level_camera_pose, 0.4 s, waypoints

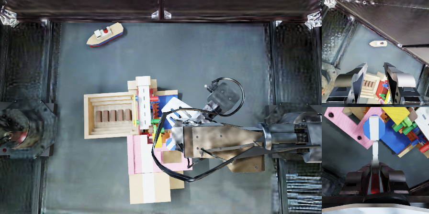R 79 496 16, 16 97 16, -72 1 70, 13. L -358 304 199, 25 86 44, 82 -43 38, 32. Camera 699, 0 99 12, 100 0 0
R520624254516597516428501570013 L410576300525586544582457538032

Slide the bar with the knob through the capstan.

R520625254516597516428501570000 L410576300525586544582457539032
